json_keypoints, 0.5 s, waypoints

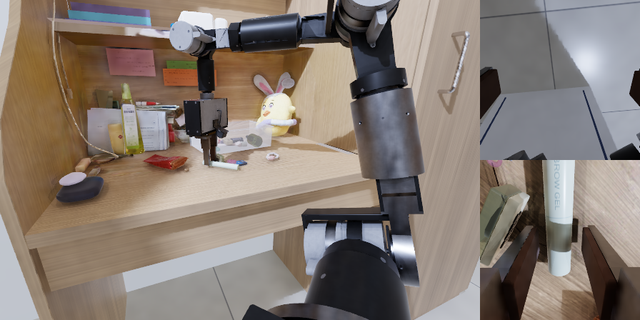R 466 -536 22, 0 0 -100, -8 100 0, 25. L 328 266 -100, 0 6 -100, -71 70 4, 74. Base. Head -62 17. Camera 92 -40 215, 46 -83 -31, -87 -49 -1
{"right": {"points": [465.6, -535.8, 141.5, 467.5, -558.4, 21.6, 464.1, -513.5, 21.5]}, "left": {"points": [327.0, 259.1, 20.0, 294.1, 298.8, -98.1, 360.9, 232.7, -101.5]}, "base": [0.0, 0.0, 0.000], "head": [-1.081, 0.299]}

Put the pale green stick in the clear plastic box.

{"right": {"points": [465.4, -537.1, 137.0, 466.5, -551.6, 17.1, 464.5, -523.1, 17.0]}, "left": {"points": [326.9, 259.2, 20.0, 294.2, 298.8, -98.2, 361.0, 232.7, -101.4]}, "head": [-1.078, 0.299]}
